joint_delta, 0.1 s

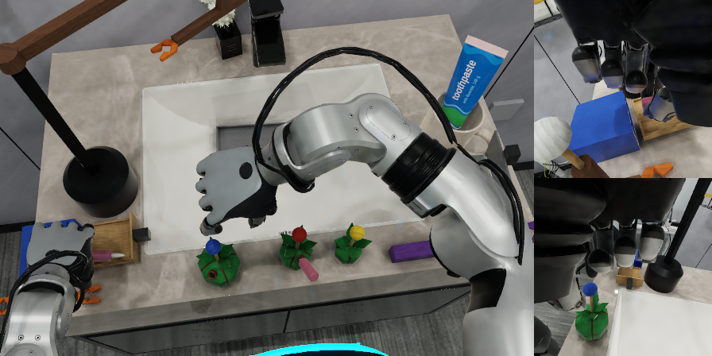R joints -88 -30 54 31 -12 -58 44, 267 52 156, -2 -1 -100, 11 -99 1, 31, tips -11 -75 149, -12 -121 146, 6 -80 107, 19 -83 99, 33 -86 91. L joints 0 86 -16 -33 27 35 -22, 275 265 57, 11 11 -99, 99 -1 11, 12, tips -4 81 144, -7 109 143, 7 78 106, 19 80 98, 33 85 91. Camera 76 30 669, 44 -4 -90, -8 -100 0

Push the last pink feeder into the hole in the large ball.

R448642517729461367447505t500499500i500501500 L618492472411711623672488
